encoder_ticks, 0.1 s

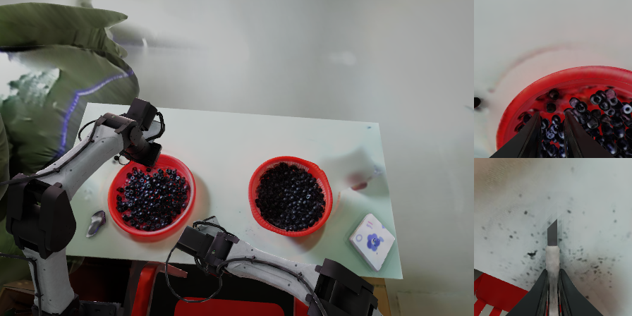R joints 69 131 100 -51 6 40, 181 38 14, 14 8 -99, 49 -87 0, 11. L joints -16 124 100 -57 -4 -1, 440 274 67, 17 2 -99, -25 -97 -7, 25. Camera 58 -12 909, 43 2 -90, 7 -100 1
2837,3540,3181,1464,2117,2499,11,1863,3463,3190,1397,2003,2038,25

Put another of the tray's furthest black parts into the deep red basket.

2835,3539,3174,1463,2119,2497,3,1866,3497,3204,1386,2008,1881,25
